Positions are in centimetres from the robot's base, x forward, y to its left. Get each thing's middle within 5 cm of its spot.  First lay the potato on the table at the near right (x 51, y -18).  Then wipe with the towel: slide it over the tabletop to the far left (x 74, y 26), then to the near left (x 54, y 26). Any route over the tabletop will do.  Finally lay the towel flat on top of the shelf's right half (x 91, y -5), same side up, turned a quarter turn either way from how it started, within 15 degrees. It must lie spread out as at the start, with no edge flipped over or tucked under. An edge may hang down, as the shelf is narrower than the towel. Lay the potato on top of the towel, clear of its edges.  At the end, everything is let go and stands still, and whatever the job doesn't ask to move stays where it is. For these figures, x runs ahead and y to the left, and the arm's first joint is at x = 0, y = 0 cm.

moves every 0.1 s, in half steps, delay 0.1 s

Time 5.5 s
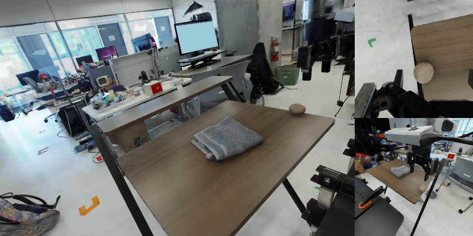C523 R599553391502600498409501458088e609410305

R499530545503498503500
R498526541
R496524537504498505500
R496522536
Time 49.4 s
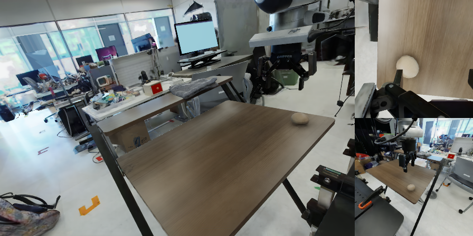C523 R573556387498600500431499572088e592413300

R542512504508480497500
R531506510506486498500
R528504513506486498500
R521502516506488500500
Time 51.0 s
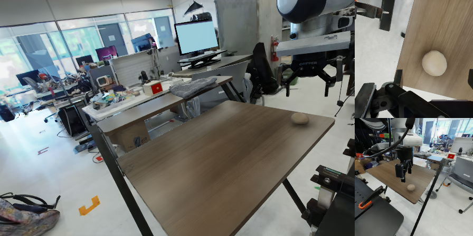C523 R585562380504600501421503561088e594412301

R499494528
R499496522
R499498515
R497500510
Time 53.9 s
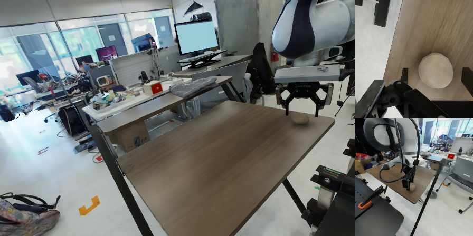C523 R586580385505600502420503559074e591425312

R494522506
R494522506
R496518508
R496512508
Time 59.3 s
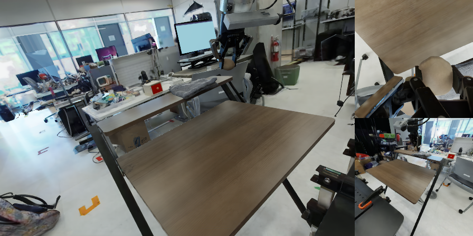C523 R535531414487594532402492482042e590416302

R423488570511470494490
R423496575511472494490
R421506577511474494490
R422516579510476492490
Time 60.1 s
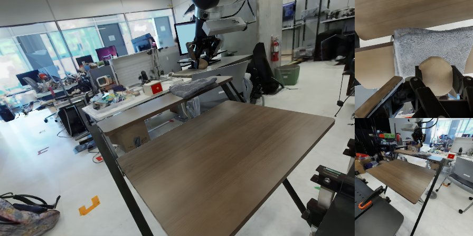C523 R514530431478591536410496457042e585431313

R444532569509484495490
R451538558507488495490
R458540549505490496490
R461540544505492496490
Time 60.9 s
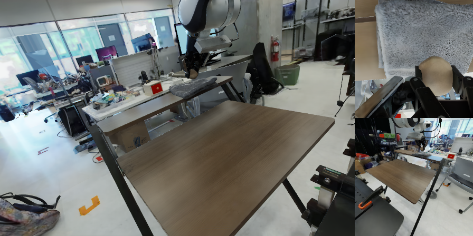C523 R505540443475589537415498448042e581453321

R484524510502498495490
R486524509
R486524507
R488524507
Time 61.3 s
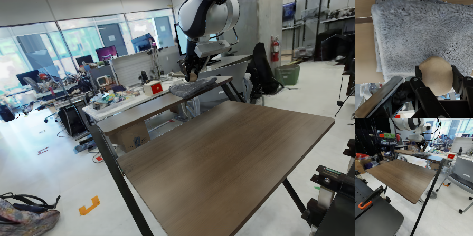C523 R504543444475589538415498448042e581456322

R487518505
R489512504
R489506504
R489504504
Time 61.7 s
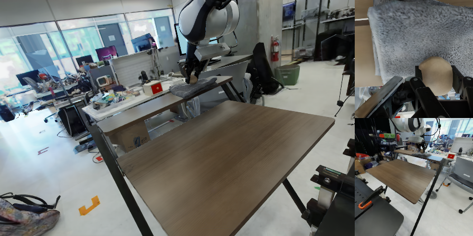C523 R504545444475589537415498448042e580458322

R491504503
R490504502
R490504502
R492504501
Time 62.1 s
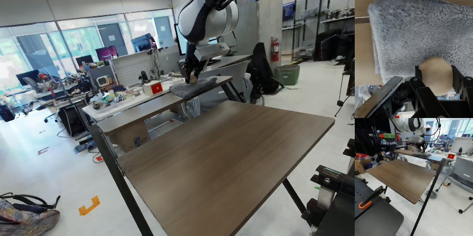C523 R504545444476589538415499447042e580459322

R494502500
R496500499
hold
hold
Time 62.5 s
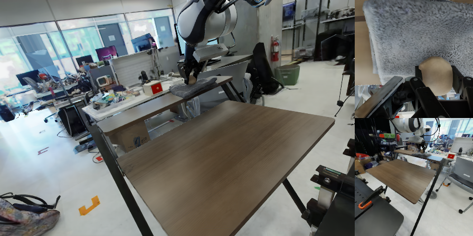C523 R503546444476589538415500447042e580461323

hold
hold
R504500499
hold
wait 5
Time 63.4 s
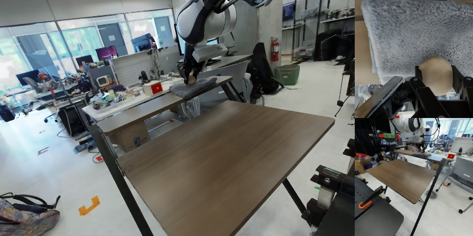C523 R502545444476589538415500447042e580461322

hold
hold
R501500497500500500527
R501500497500500500527
R502500499500500500527
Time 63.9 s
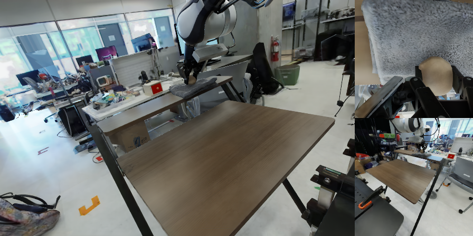C523 R503546444477589538415500447045e580461322

R502498499500500500520
R500496500500500500512
hold
hold
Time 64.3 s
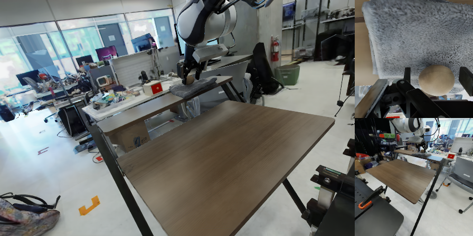C523 R503546444477589538415501447068e580461322

hold
hold
hold
hold
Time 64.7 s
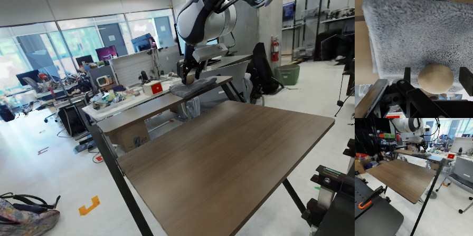C523 R503545444477589538415501447068e580461322

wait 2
R507478489
R513454478
R519434470
R523420464
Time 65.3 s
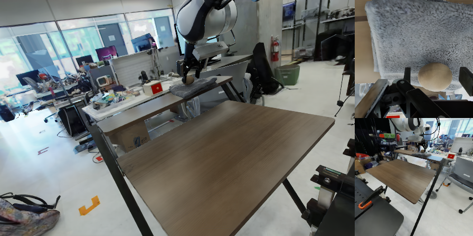C523 R503543443477589538415500447068e580457322

R529420458500498500520
R532424452500498500520
R535428449500498500518
R535432445500498500509
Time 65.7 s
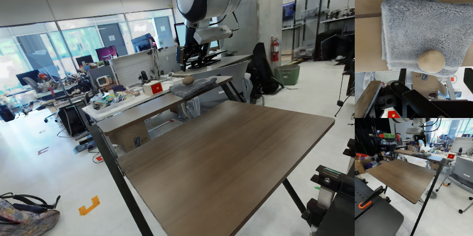C523 R506531439477589538415500448083e582443318

R535432445
R535432445
R533432445
R534432447
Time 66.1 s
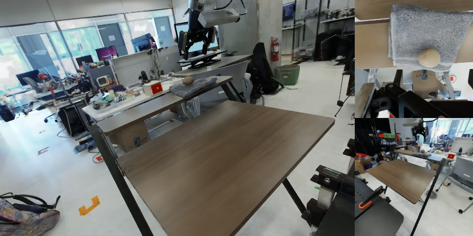C523 R511520433477590537414499448088e586429313

R532432448
R531430451
R521450465504496499500
R511470477504496499500
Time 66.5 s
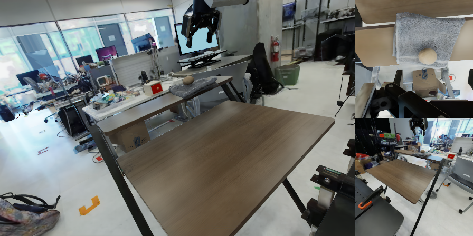C523 R516510426477590537414499449088e590419307

R502490489504496499500
R497500497504496499500
R495502504504496499500
R492498507504496501500
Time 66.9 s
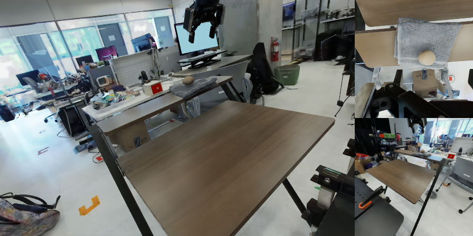C523 R518508423477590537414499448088e592415304

R493496509504496501500
R492498507
R494500506
R495502504
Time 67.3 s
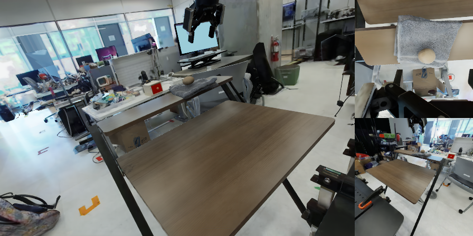C523 R518507423477590538415500448088e592415304

R497502503
R497502503
R497502503
R497502503
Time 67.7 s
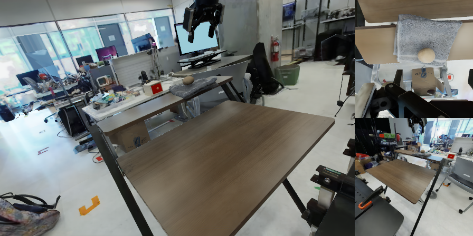C523 R517507423477589538415500447088e592415304

R497502503
R497502503
R497502503
R497500503
R497500503
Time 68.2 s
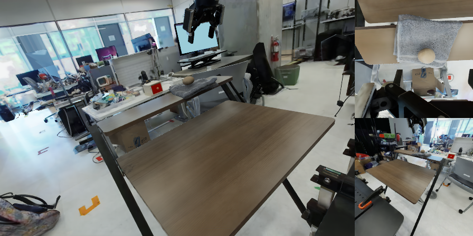C523 R517508423477589538415500447088e592416304

R497498503
R497498503
hold
hold
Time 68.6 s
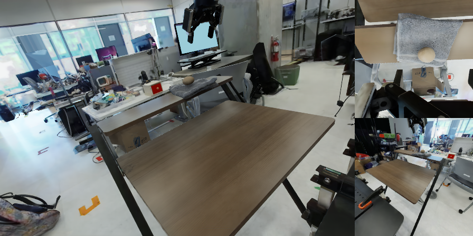C523 R517508424476589538415501447088e592416304

done
